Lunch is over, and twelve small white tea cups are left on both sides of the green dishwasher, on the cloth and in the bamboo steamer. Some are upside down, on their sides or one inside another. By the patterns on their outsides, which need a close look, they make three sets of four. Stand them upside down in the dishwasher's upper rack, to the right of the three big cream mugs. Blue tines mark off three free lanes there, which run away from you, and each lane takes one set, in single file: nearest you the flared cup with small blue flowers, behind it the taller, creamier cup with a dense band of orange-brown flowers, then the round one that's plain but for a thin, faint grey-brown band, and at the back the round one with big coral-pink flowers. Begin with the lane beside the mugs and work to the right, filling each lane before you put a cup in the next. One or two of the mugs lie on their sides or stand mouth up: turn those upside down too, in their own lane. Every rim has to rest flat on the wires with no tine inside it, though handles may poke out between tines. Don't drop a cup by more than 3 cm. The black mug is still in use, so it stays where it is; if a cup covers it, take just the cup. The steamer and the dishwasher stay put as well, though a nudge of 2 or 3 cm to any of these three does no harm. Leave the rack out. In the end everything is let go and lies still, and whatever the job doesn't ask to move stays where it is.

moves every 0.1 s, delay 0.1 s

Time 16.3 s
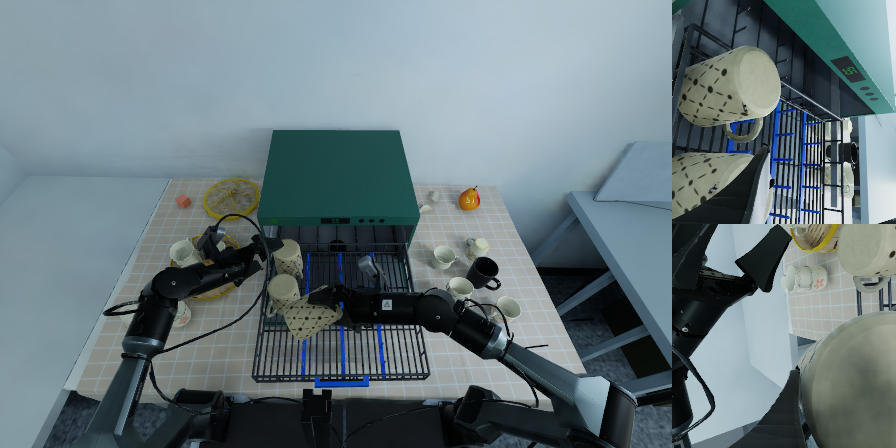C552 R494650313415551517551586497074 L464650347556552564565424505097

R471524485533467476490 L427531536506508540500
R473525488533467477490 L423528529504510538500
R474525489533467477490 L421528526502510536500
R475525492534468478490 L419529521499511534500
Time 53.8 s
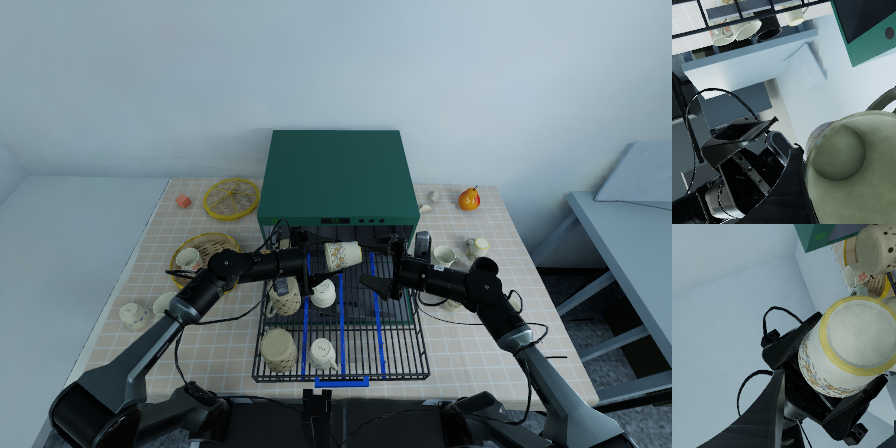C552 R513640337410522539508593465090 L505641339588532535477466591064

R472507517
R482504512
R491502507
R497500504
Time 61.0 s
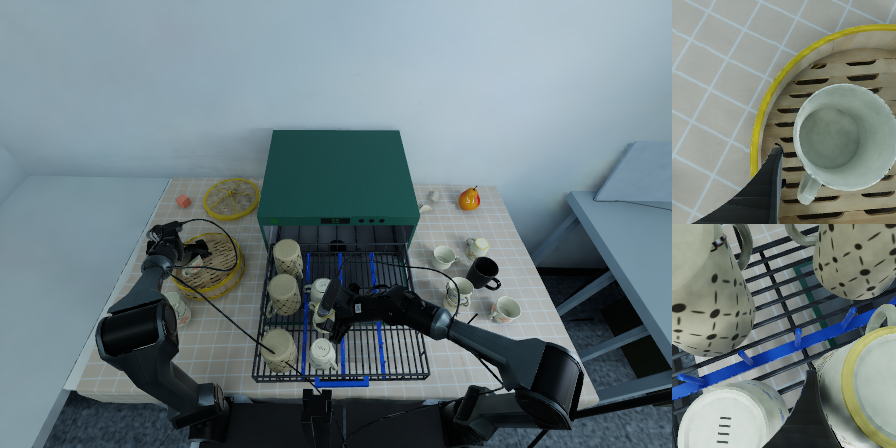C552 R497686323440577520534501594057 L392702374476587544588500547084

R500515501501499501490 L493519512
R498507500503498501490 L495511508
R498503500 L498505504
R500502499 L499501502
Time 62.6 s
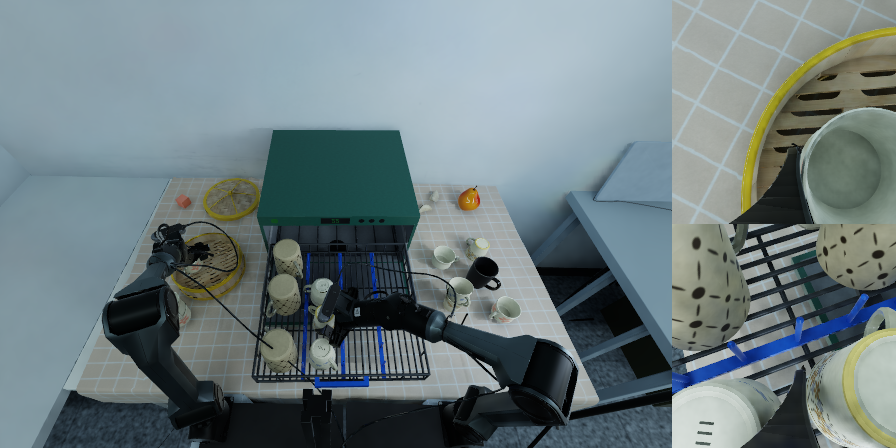C552 R496690324439576522533499595068 L390708377476586545588500547066

L500500499500500500489
L500500499500500500489
R503488501501500500500
R507477503502500501500
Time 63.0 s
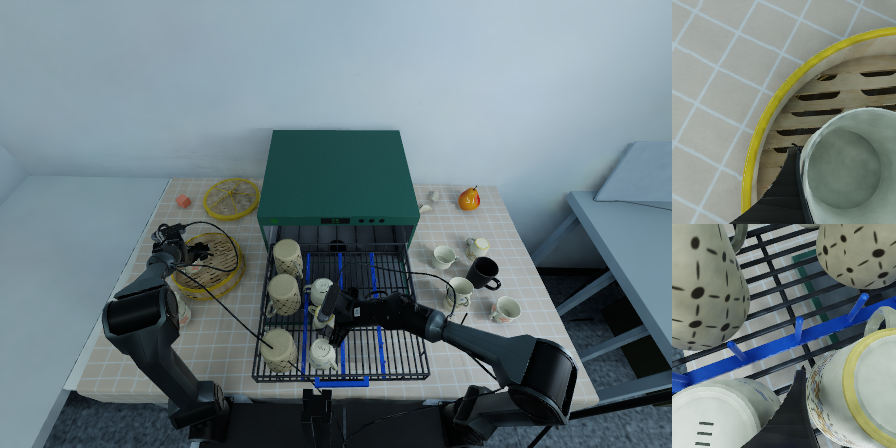C552 R496690324439577521533500595068 L390708377476586545588500547066

R511461503500503502500 L501491498501499499490
R515450503497506503500 L502483497
R518448506488516508500 L508467497501499498490
R519452509480525512500 L513453498501500497490
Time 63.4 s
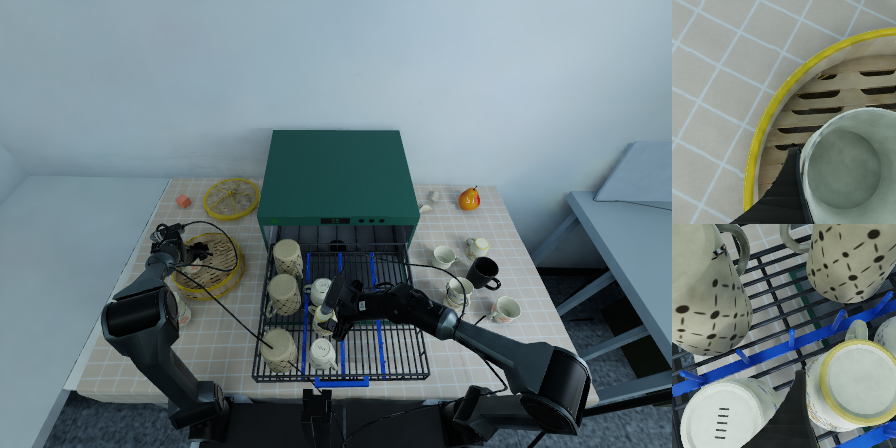C552 R499679324439576522536502593068 L390706377477586545588499548066

R519457512473532516500 L525442493504497492490
R518459513469536518500 L537439486506494487490
R518459513466537521500 L554449477507491479490
R519458512466536522500 L566459471508489474490
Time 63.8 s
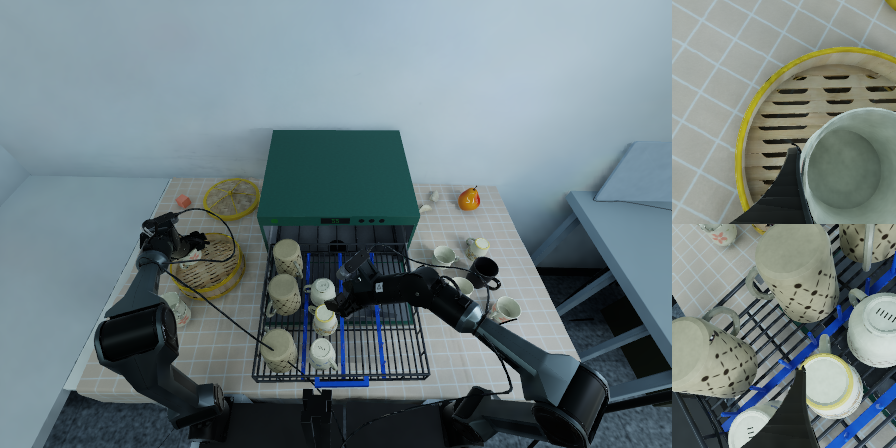C552 R505664330434571524565538565068 L399687373483586548584487552066

R519457510465535523500 L575467471508489469490
R518456509465534523500 L579471471507490467490
R518457507464533524500 L581473474505491465490
R519457506463532525500 L582473476504492464490
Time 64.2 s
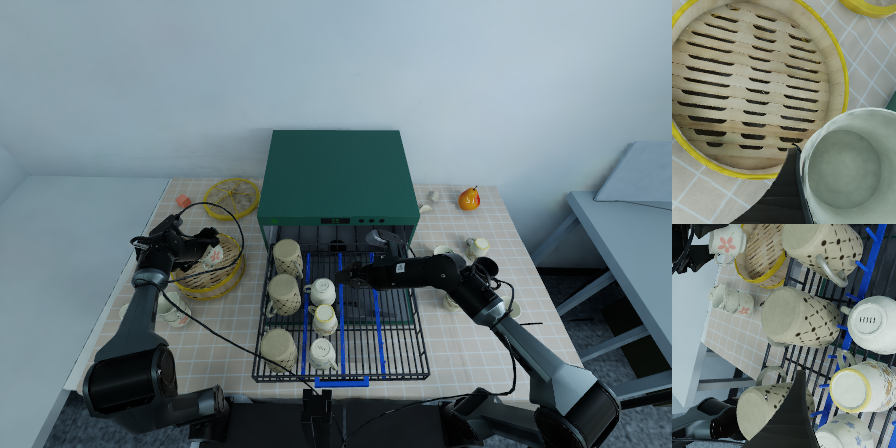C552 R511652334428564526568571515068 L422675364506583555568456559066

R517456504464530526500 L582474476501494462490
R516455501466528526500 L582474476500496461490
R512461498474521521500 L581471475497498461490
R510468496481515517500 L581469473496499460490
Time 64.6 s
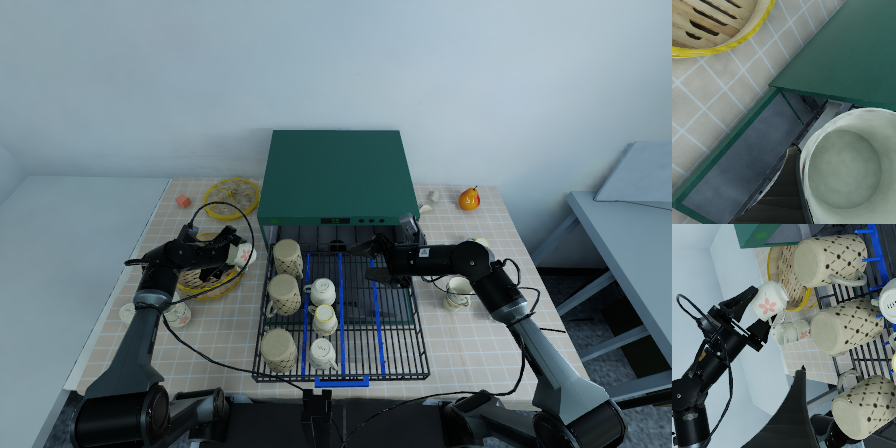C552 R517639336421553530544583466068 L447666357534574558541433562066

R506480496490508510500 L579466470493500459490
R503488496495503506500 L577464467491501459490
R501492497499501503500 L574461467487501458490
R501494497 L572459468484502457490
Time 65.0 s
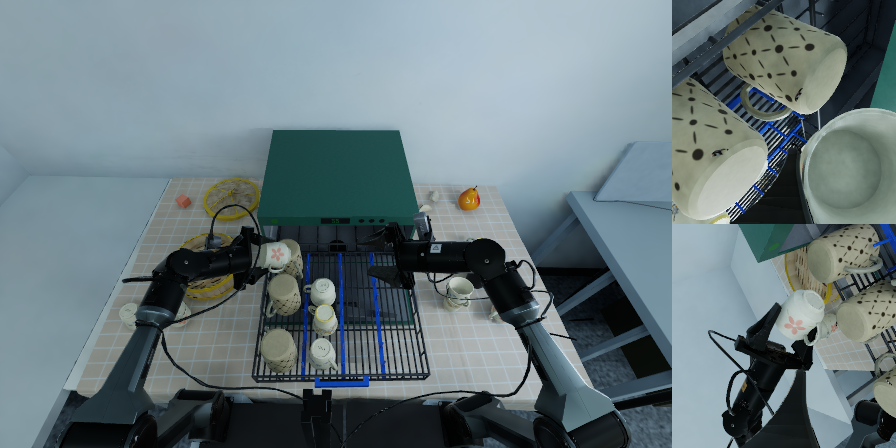C552 R518636336419550530535583456068 L471655349562557553509427568066

R501494497 L571464471477502457490
R501495497 L570469475472502457490
R501495498 L565475482468501461490
R500497499 L559481489466500464490
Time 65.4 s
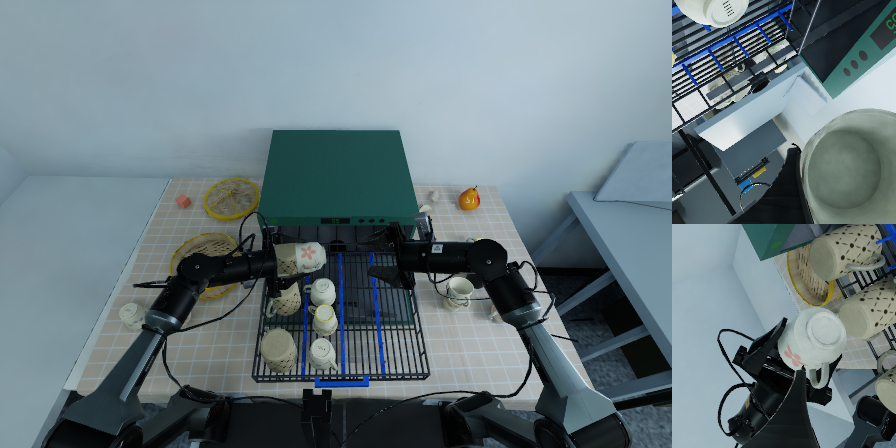C552 R518634336419549531534583456068 L493644340584536540482450585066

L545489495471499474490
L533494499477499481490
L519497499486500490490
L511497498493500494490
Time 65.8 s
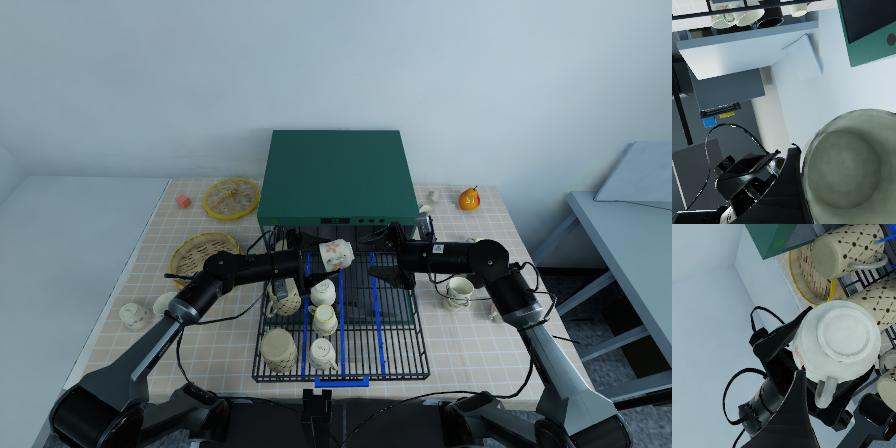C552 R518634335418549531534583456068 L504643340590527534472477593066

L506496497497501497490
L505496497498501498490
L504496496498502498490
L504496496499502498490
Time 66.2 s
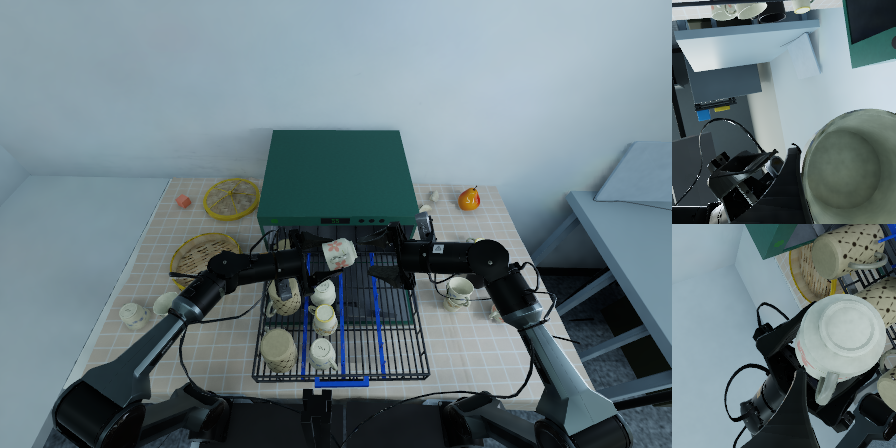C552 R518634335418549531533583456068 L505643340591526534470482594066

L504496497
L503497497
L502498498
L501499498
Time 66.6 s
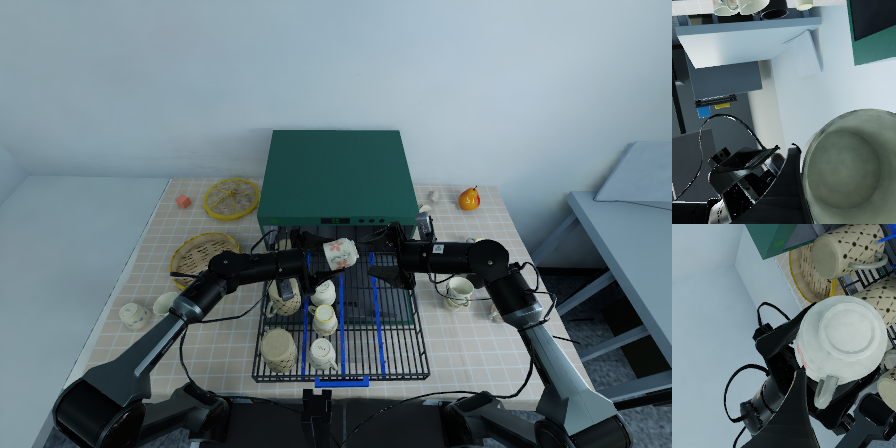C552 R518634335418549531533583456068 L505642340591525533471483594066

hold
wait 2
R493509506499500499525
R486519511498500497525
R477524515498500497513
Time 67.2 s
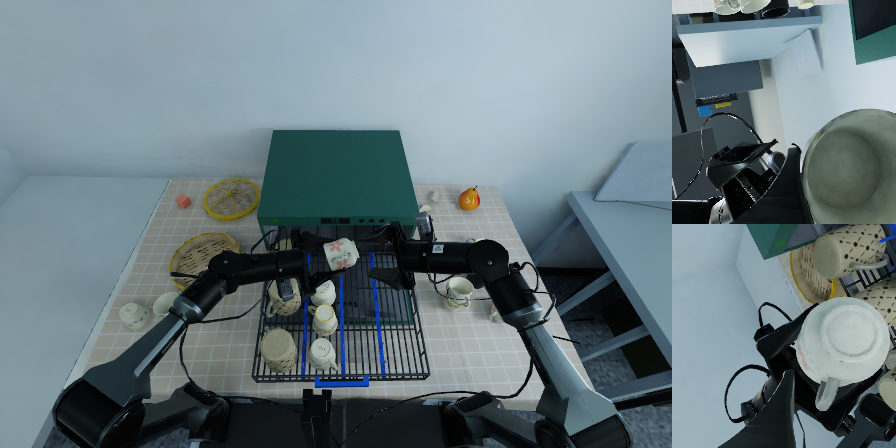C552 R516634336418548531533584457091 L506642339591525533471483594066

R471529518498500497500
R472527516
R475525513
R485514508500501499500
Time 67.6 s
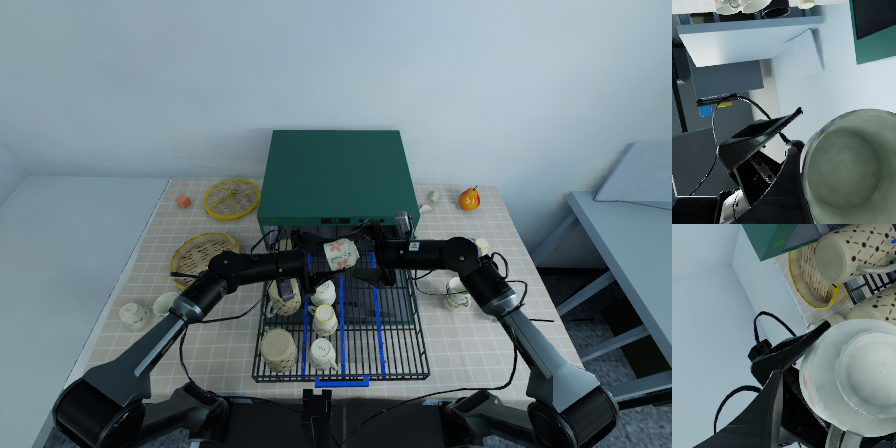C552 R508640340418549530534583456092 L506642339591525532471483594066

R492503504501501501500
R497502502
R499503501
R499504500
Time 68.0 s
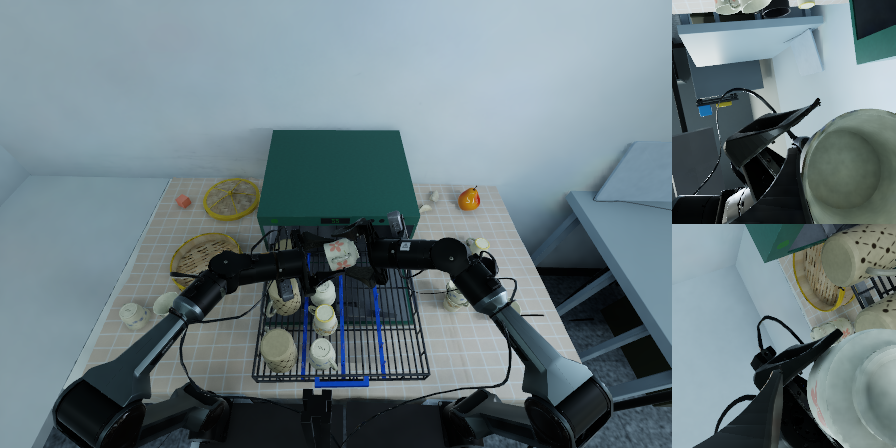C552 R506640341418548531533584457092 L506642339591525532471483594066

R499505500
R499505500
R499505500
R500504501
R500503500
R500502500
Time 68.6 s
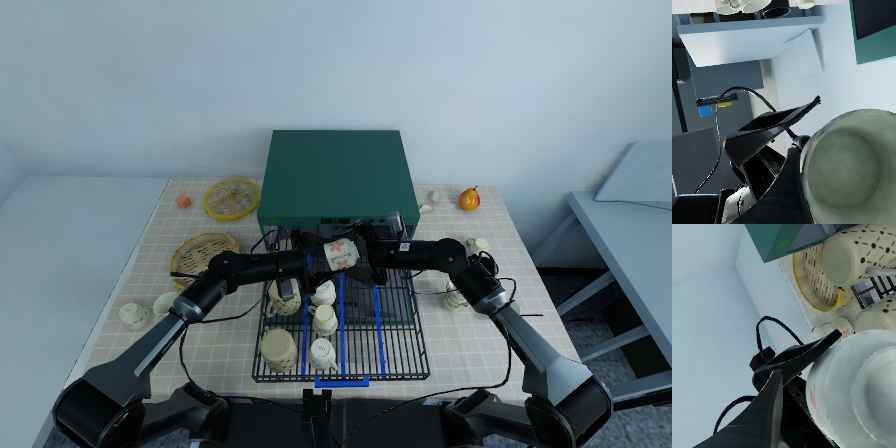C552 R506641341418548531533584457092 L506642339591525532471483594066

R500502501
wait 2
R500501500500500499460
R500501500499500499460
R500501500499500500473
R500501501499500500487
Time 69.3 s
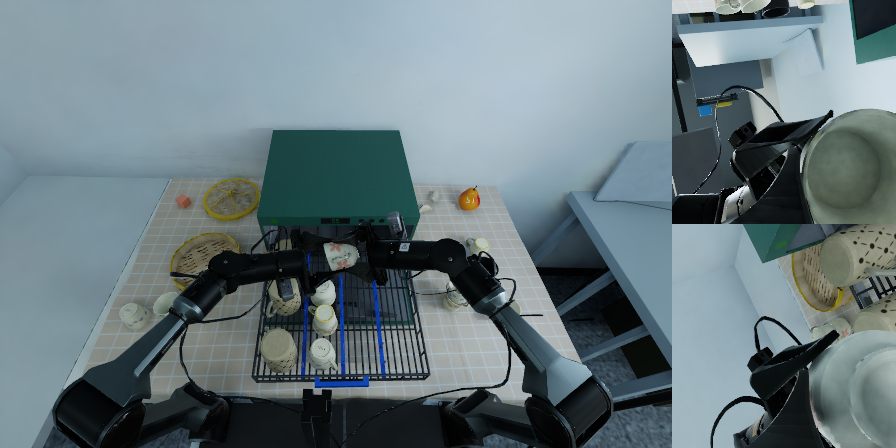C552 R506641341418548531533584457065 L506642339591525533471483594066

R500501500500500500487
R499501500500500500487
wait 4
L500500500500500500522
L500500500500500500522
L500500500500500500515
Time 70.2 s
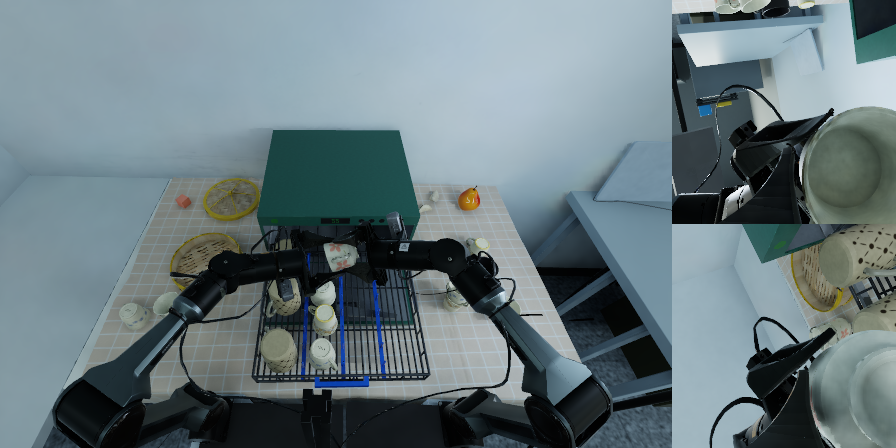C552 R505642341419549531534583456065 L506642339591525533471483594085

R501497500
R501495500
R501495500
R501496500
R501496500 L491500496
R501496500 L483499491500501502500
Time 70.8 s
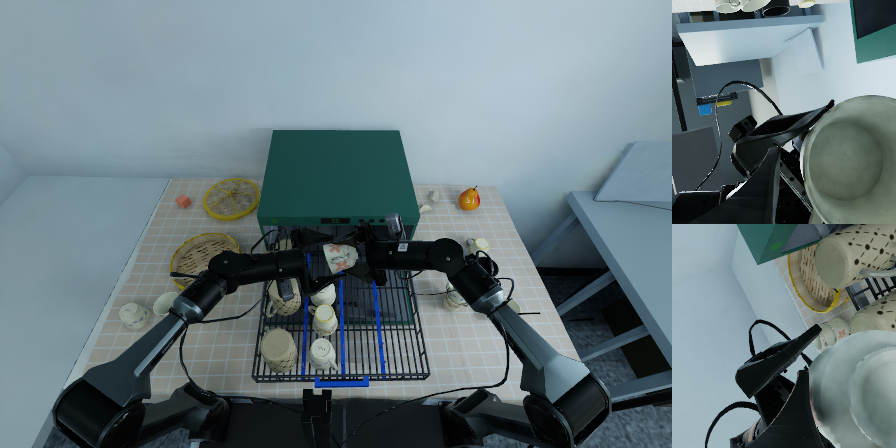C552 R505642341419549531534583456065 L506641339592524532471483594086

R500504503504498495490 L467498488504500504500
R499511507508496490490 L455501488506499507500
R496525516515491480490 L445509493515497516500
R493538523520487473490 L440515498523497524500
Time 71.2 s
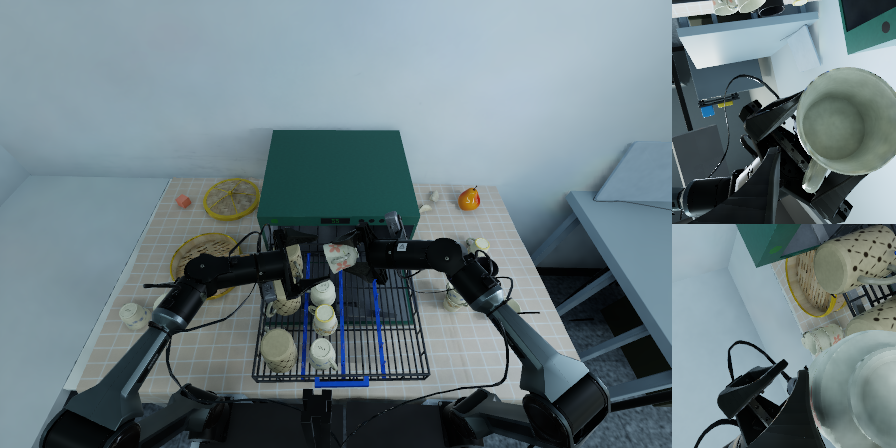C552 R505643343421552532540583461065 L495638336591525535471475593086

R491546529524483467490 L435526505528496534500
R491548531526481465490 L432534510530496540500
R490545533527479464490 L428541512527497545500
R490542533528478464490 L424544513524498547500
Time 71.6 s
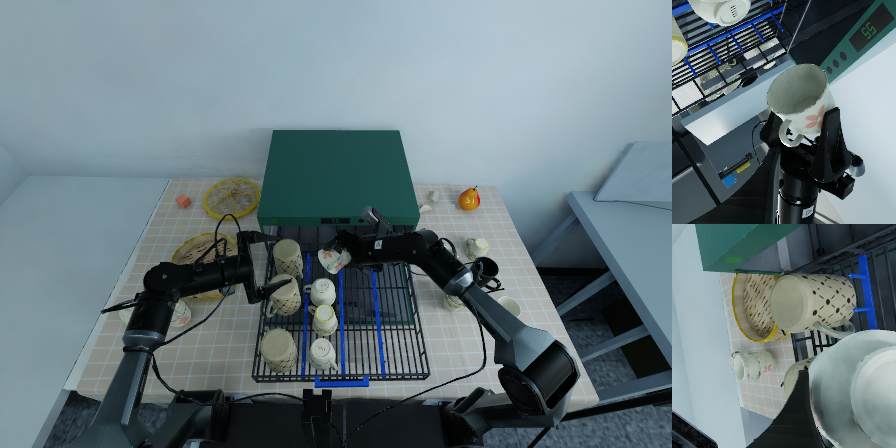C552 R503658351436570533571569490065 L474643338577540549483438577086

R490539533528477465490 L421548511516500548500
R489537533528476465490 L418551508511501547500
R487532533527476467490 L415550502506503547500
R486527531526477469490 L413548498503504547500
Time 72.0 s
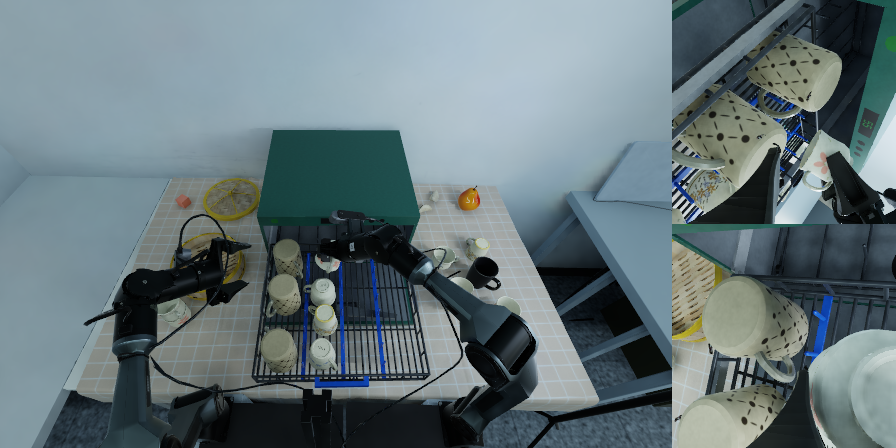C552 R499671361457581540590535527065 L450656342551561561520423560086

R487519524520482476490 L415546490497507545500
R489513517515486482490 L415546484493509544500
R493506510508492490490 L416545479489512542500
R497502506505496495490 L416545476487514540500
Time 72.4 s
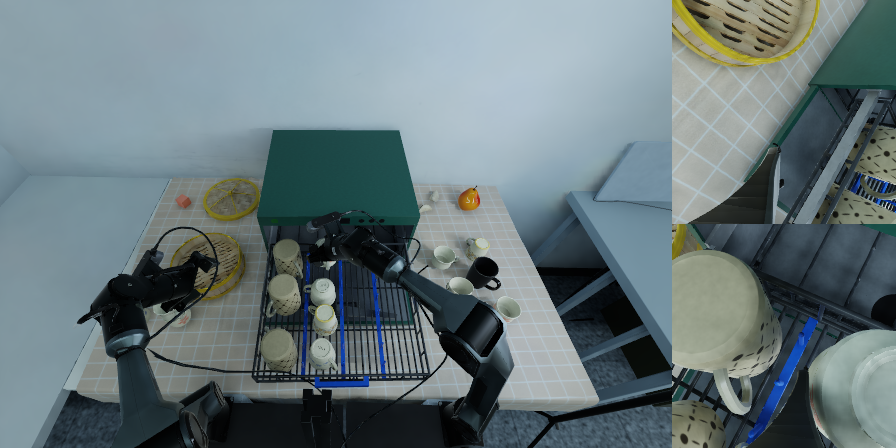C552 R495678368469582549586503550065 L420671338518580557564446556086

R499500504502498498490 L423543477484517536500
R500500503 L429542478483520532500
R500500503 L445535482485517524500
R500501502 L457528486488513518500
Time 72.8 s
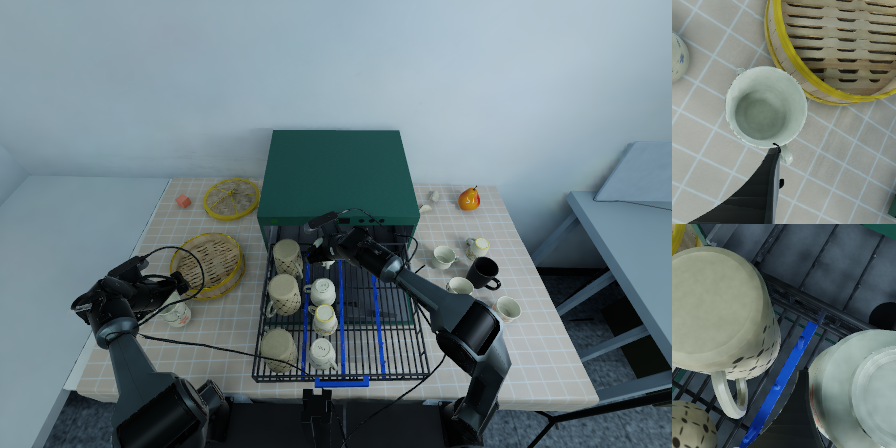C552 R495678368469582549586501552065 L401681333499590544586478547086

L474518491493507510500
L485512495496503505500
L492508496
L494507497
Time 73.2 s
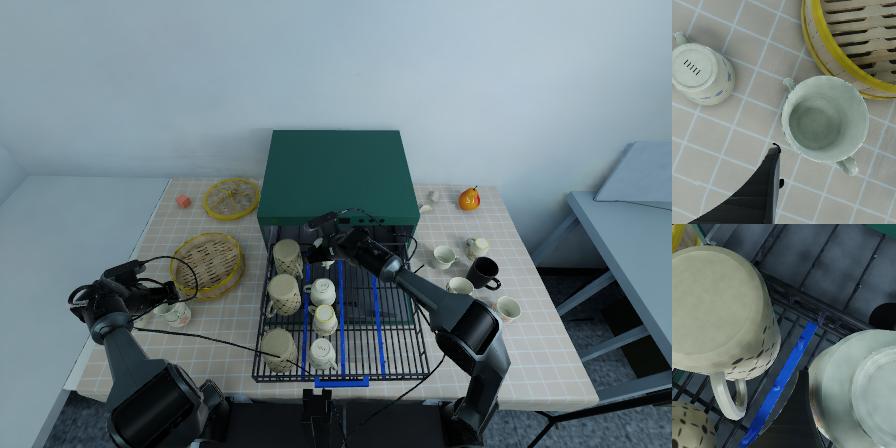C552 R495678368469582549585501552065 L393685331493592539592491539086

L495507497
L495507497
L496506498
L497503499
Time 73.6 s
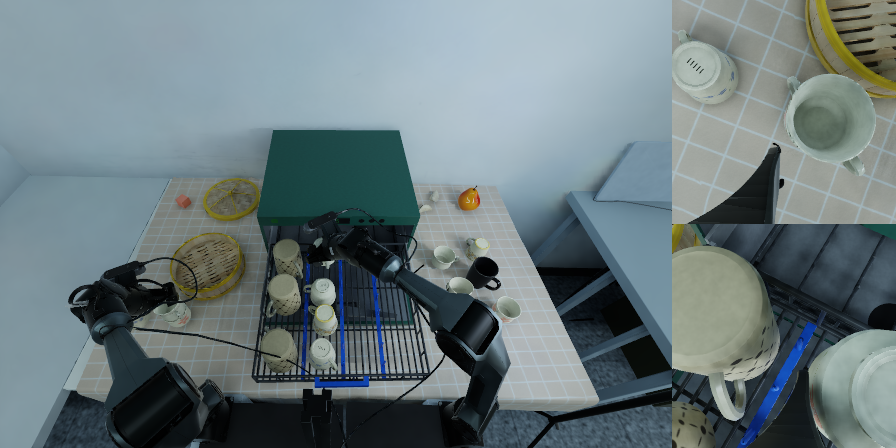C552 R495678368470582549585500552065 L393687330492592538592491539086

L499501499
hold
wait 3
R500509499 L502506506501500500507
R500518497499500499490 L504513511502501499507
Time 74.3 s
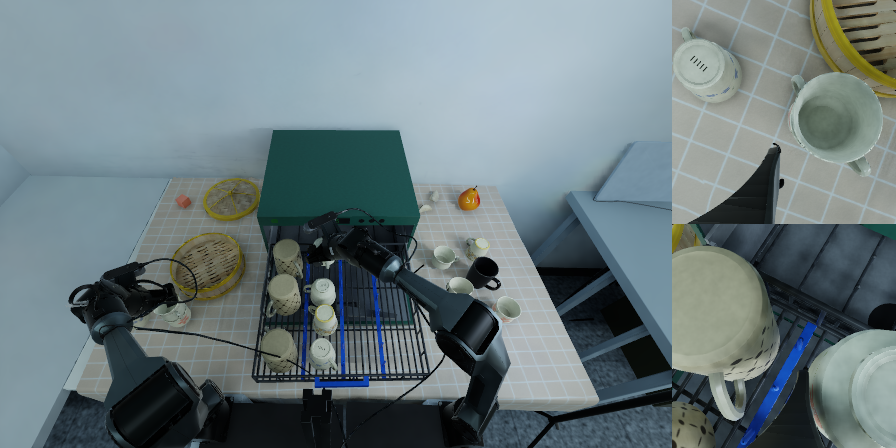C552 R495678368469581549585500552065 L392687330492592537591492540088

R500529496 L502526516
R500536496498500500490 L500535519502500499500
R499533497 L498535519
R499528498 L498532518
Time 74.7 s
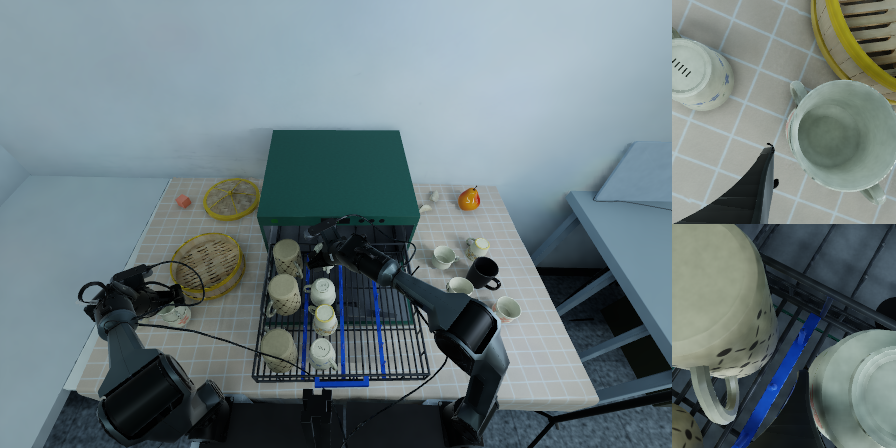C552 R495687368469582549585500553065 L392698334492592538591491540093

R499516500 L496522512501499501500
R498508501500501501490 L495514506500499502500
R499504500 L497506503
R500503500 L499503502
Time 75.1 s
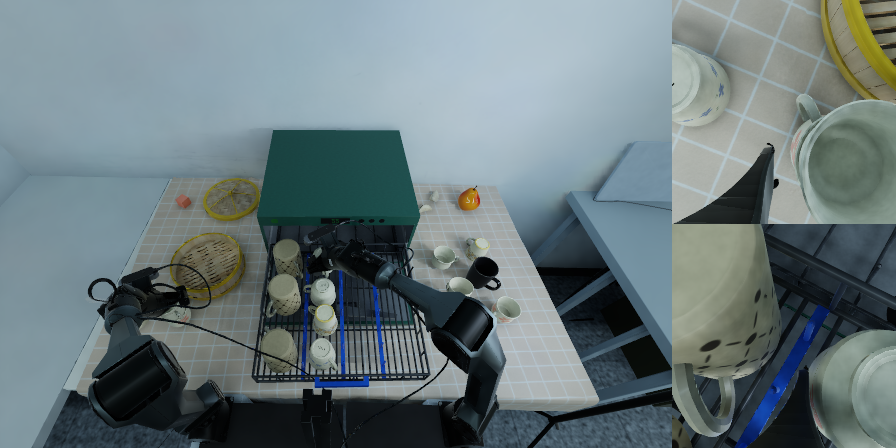C552 R494690368469581549584500553065 L390704336491592538591492541093

R501503499
R501504498 L502501501
R501504498 L502501501
R501504498 L502500501
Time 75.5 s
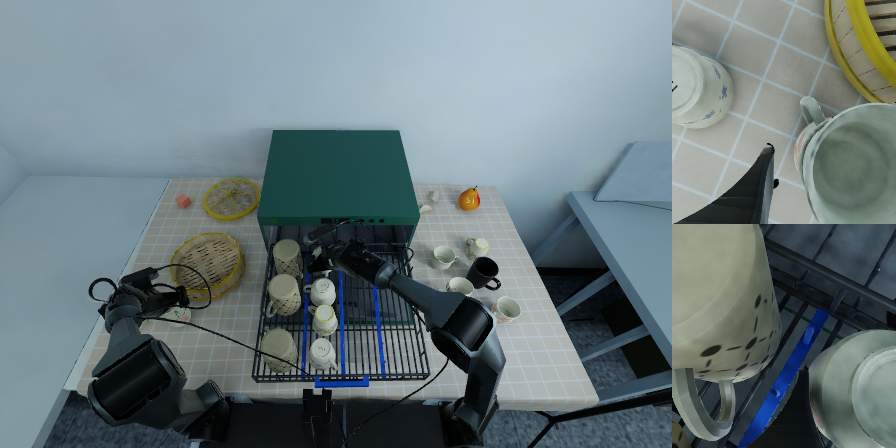C552 R494690369468581550585500553065 L390704336490592538591493541093

R501503498
R501503498
R501502499
hold
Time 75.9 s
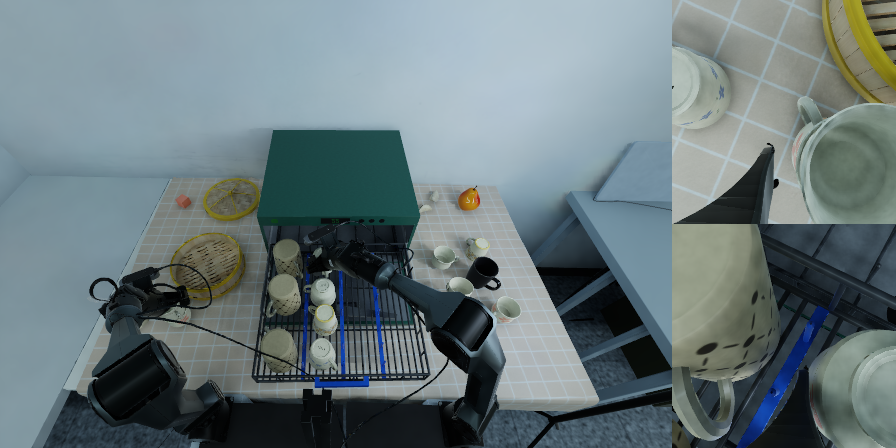C552 R494691368469581549585501553065 L390704337490592538591493541093

hold
hold
R500500500500500500514 L500500500500500500464
R500500500500500500512 L500500500500500500464
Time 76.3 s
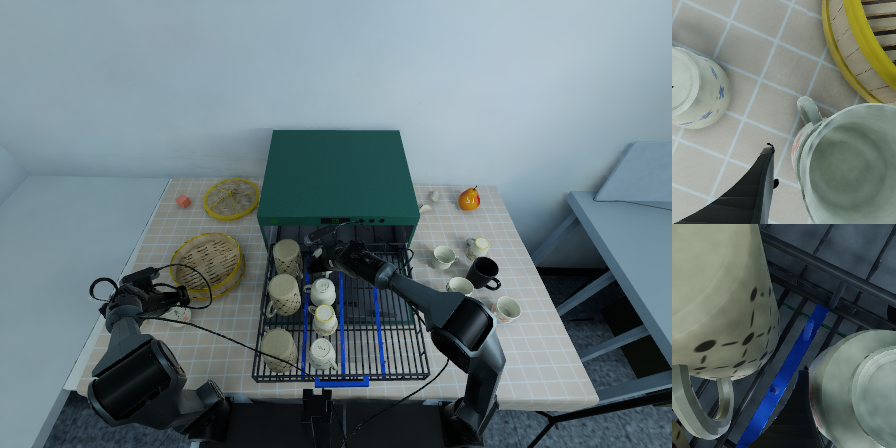C552 R494691368469581549585501553067 L390704337490592538591493541080

R500500500500500500508 L500500500500500500477
L500500500500500500490
L500500500500500500490
L500500500500500500490
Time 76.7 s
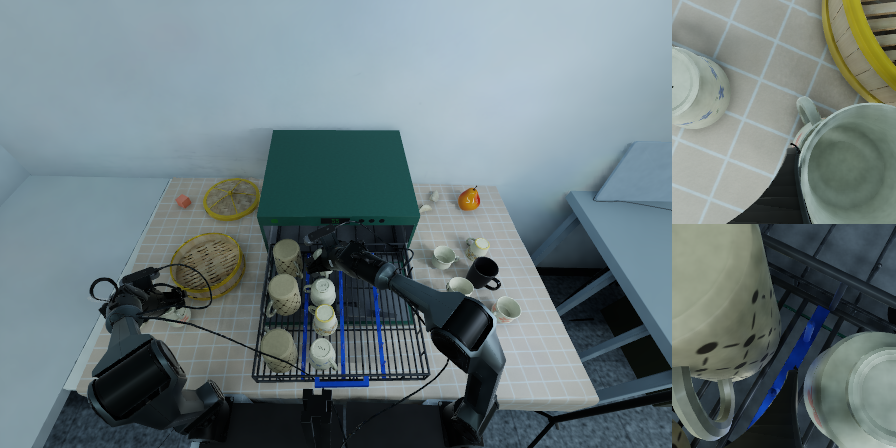C552 R494691368468581549585501553076 L390704337490592538591493541067

R501487497499501501500
R502475495499502502500
R507461493497504505500 L499490500500501501490
R512450492496506507500 L499481500500502502490
R513456484488511514500 L508466504503501499490
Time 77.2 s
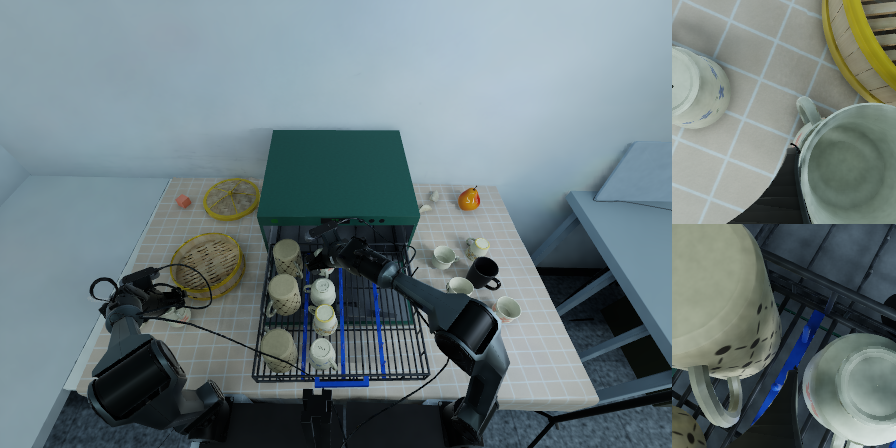C552 R495684367468581549586504551076 L390704336491592537591493540067

R513466478482516520500 L516453510507500497490
R509472477476521529500 L534446518512499492490
R505474478473525535500 L548445524516499487490
R504473479471526537500 L561446528518501483490
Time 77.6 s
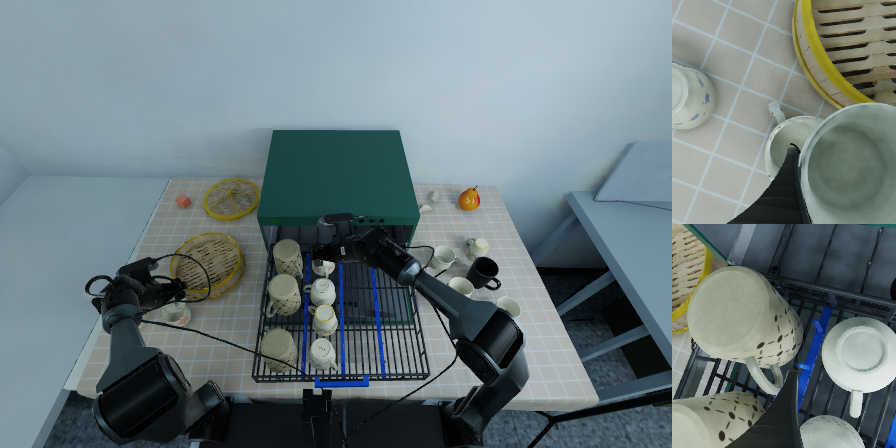C552 R497671360454579540588537528076 L399690340496590544591485539067

R503470481471527537500 L567447530519502480490
R503465484470526537500 L570448529518504479490
R504462485470526537500 L571448528517505477490
R506459488470526538500 L572448525516507476490
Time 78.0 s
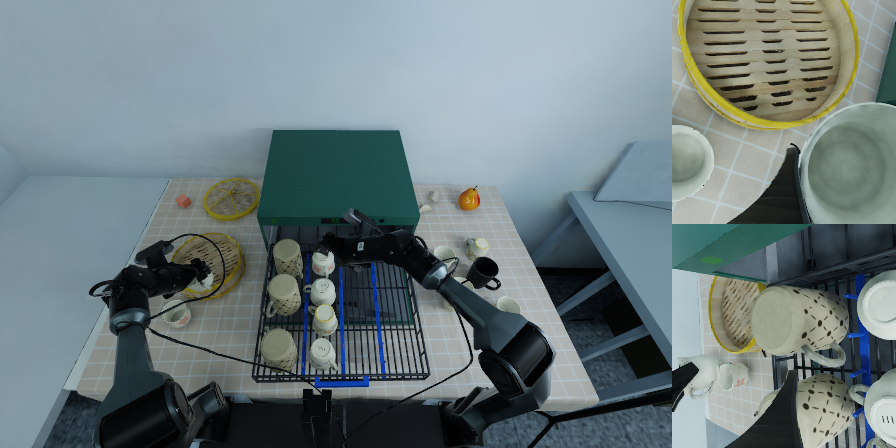C552 R498663355437570534572569490076 L418677348514581557587462533067

R508457490470525538500 L573447522515508475490
R509455492470524539500 L574449518511508474490
R511454493470523539500 L575451515508509473490
R511459495470521537500 L574449512507509472490
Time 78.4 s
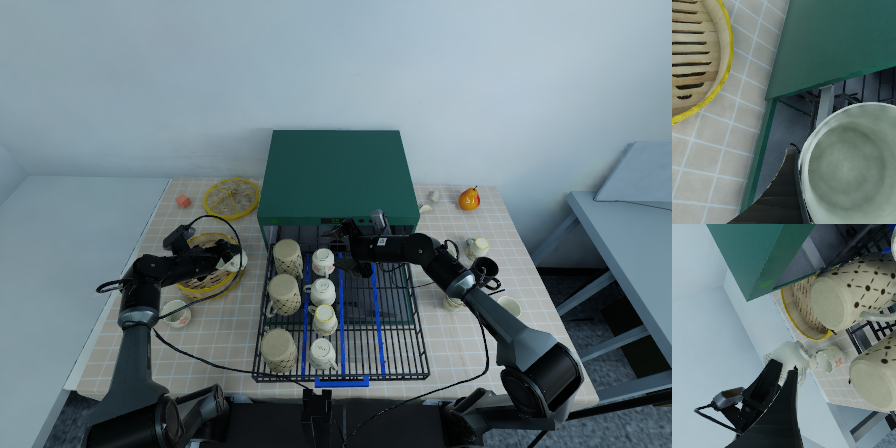C552 R500648351420548536524581447076 L444662355542565563573434519067

R511464498469519535500 L573448510506509471490
R511473501476515528500 L574450507503509470490
R511479501483511521500 L574451505501509470490
R508486501491507512500 L572458504497509471490
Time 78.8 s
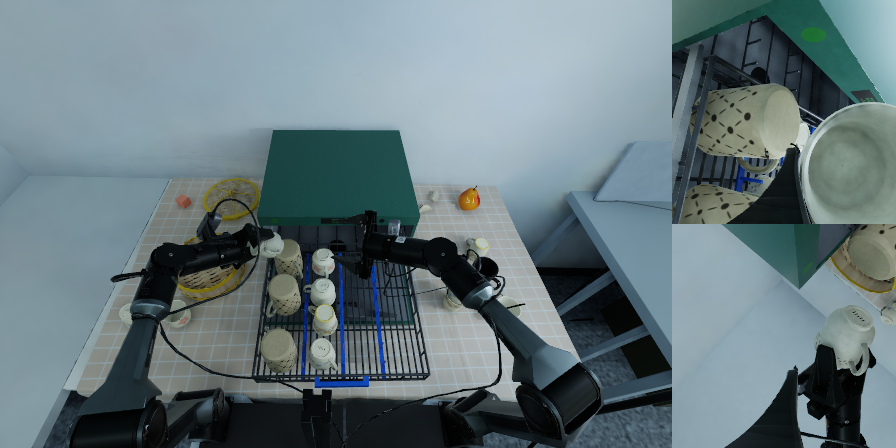C552 R503640351414532540491567426076 L465651356563550559554417512067

R506492501495504506500 L570463504494508472490
R504495501498502503500 L555471505494506477490
R503497500 L541476505495503482490
R502497500 L522481504498501489490
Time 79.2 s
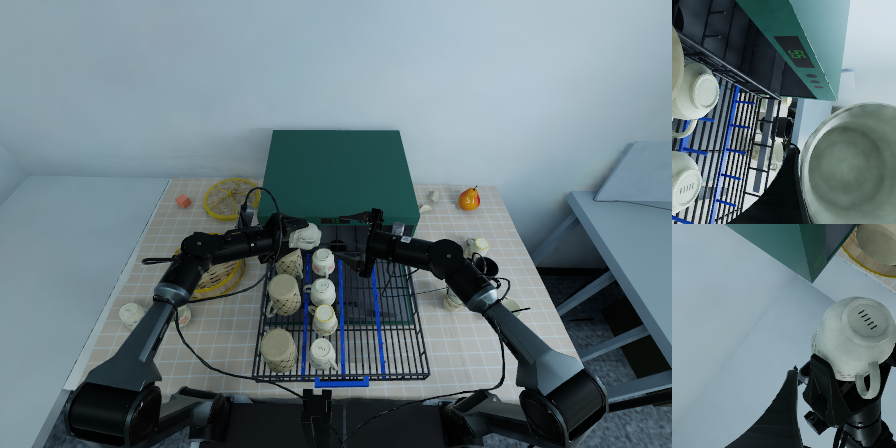C552 R504638351414529542483562424076 L488643356581535547531406517067

R502497500 L510484503501500494490
R502498500 L503486502502500496490
L501487502503500497490
L501487501503500497490
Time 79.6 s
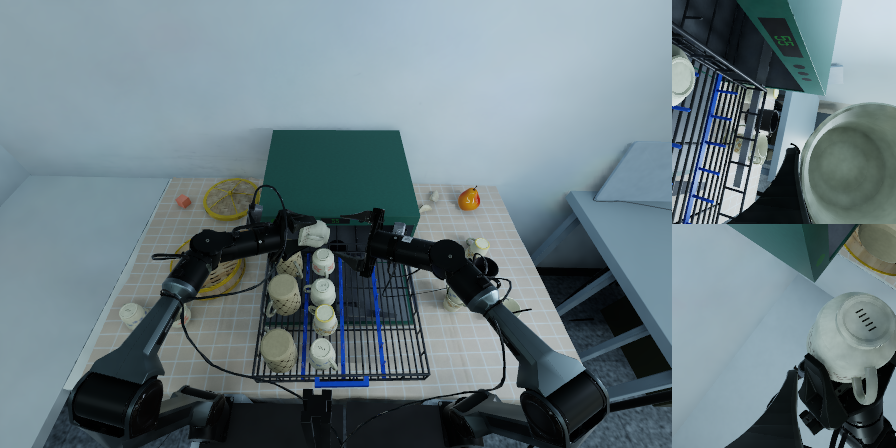C552 R505637351414528543481562423076 L490642357582534547528406519067

L501487501503500498490
L501490501503500498490
L500493500
L500497500
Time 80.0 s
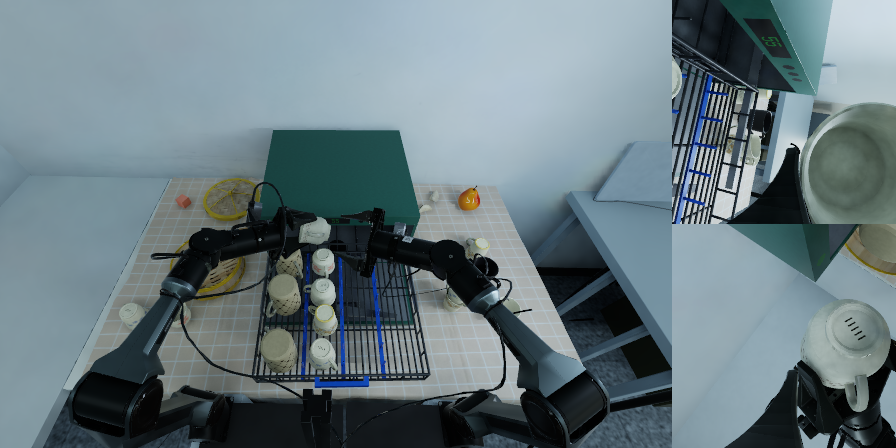C552 R505637351414527543481562423076 L491640357583531547526405517067

hold
hold
hold
R490504503500498498519
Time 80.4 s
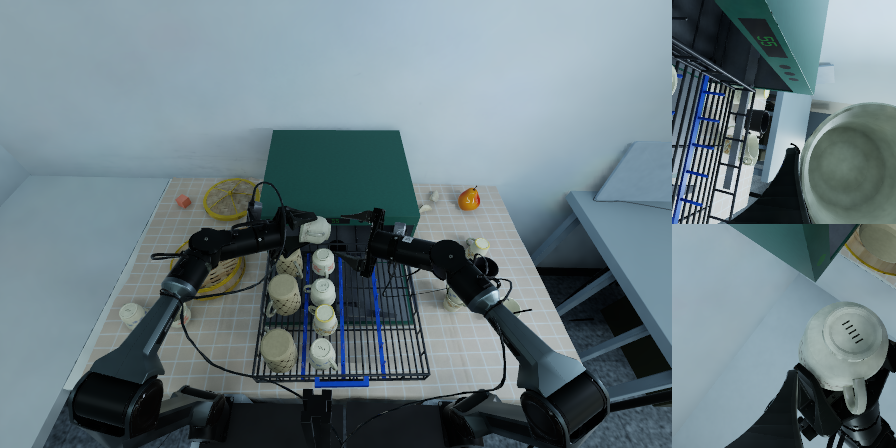C552 R505637351414528543482562424076 L491640357583530547526405517067

R481508506500497497519
R470511511500497498510
R464512515
R466510516
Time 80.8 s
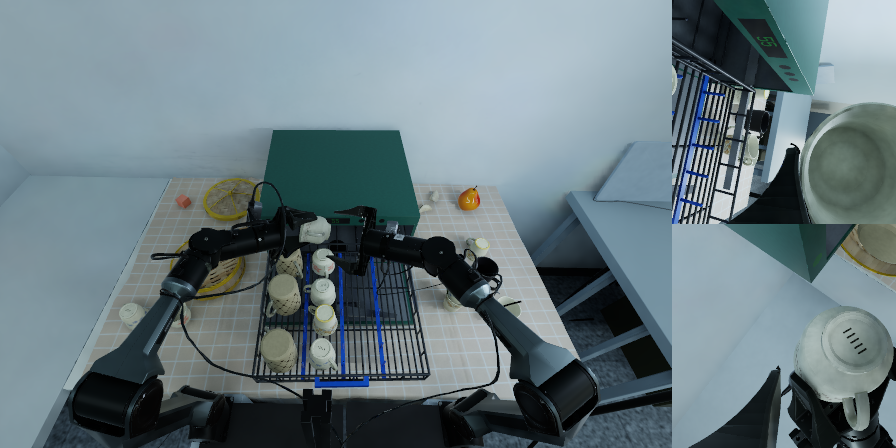C552 R498640353413529540485562423094 L491640357583530547526405517067

R469508514
R482503511
R491500509500502501500
R496498506
